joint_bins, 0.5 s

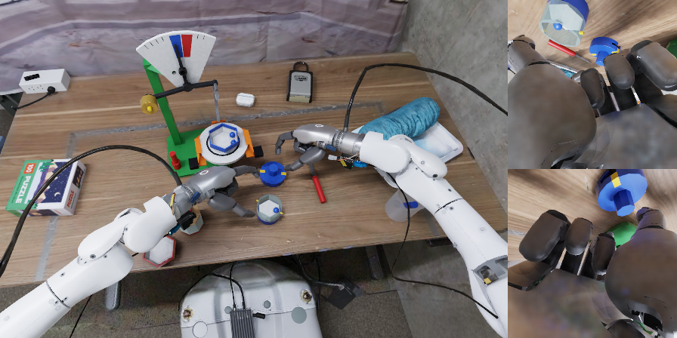R joints -45 -47 -20 -85 -16 29 30, 524 -144 83, -11 54 -84, -97 -23 -1, 43, tips -48 -138 237, -45 -191 238, -14 -136 142, 7 -136 145, 23 -142 130. L joints 46 55 45 -121 12 6 -7, 416 -36 104, -15 -65 -75, 97 -23 0, 92, tips -48 114 231, -50 222 232, -12 139 144, 10 141 147, 28 145 133. Camera 98 -4 788, 50 -7 -86, -13 -99 0

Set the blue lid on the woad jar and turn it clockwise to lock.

133 131 124 134 128 129 130 120 128 128 128 128 128 128 128 128 128 128 128 128 128 128 128 128 128 128 128 128 128 128 252 128 128 128 128 128 128 128 128 128 128 128 128 128 128 128
